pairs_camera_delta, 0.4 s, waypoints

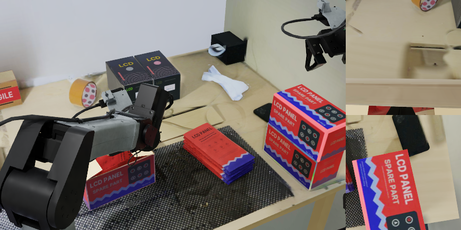R 361 -124 967, -14 46 88, 95 -19 25, 98. L -141 42 965, -48 0 88, 83 -32 45, 0. Camera 779, 0 -81 -59

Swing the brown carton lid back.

R: position x=+0 y=+0 z=+0 | L: position x=-32 y=-39 z=+48 rotation rx=-0.3 ry=+1.9 rz=+1.0
